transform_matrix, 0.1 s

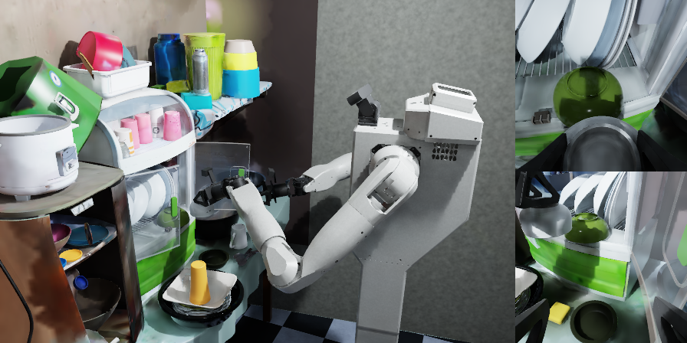R 564 -197 316, 91 39 -14, 39 -92 0, 84. L 730 -11 360, 86 -26 -44, -29 -96 0, 55. Base. Head -7 36. Camera 9 1618 1116, 27 -90 -34, -96 -28 0
right matrix: 0.132 0.392 0.910 0.564 0.051 -0.920 0.389 -0.197 0.990 -0.005 -0.142 0.316; gripper: 0.084
left matrix: 0.420 -0.288 0.861 0.730 -0.124 -0.958 -0.260 -0.011 0.899 0.003 -0.438 0.360; gripper: 0.055
base: 0.000 0.000 0.000
head: -0.123 0.630

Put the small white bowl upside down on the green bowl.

right matrix: 0.132 0.392 0.910 0.558 0.051 -0.920 0.389 -0.211 0.990 -0.005 -0.142 0.291; gripper: 0.085
left matrix: 0.409 -0.266 0.873 0.737 -0.114 -0.964 -0.240 0.001 0.905 -0.002 -0.424 0.369; gripper: 0.040
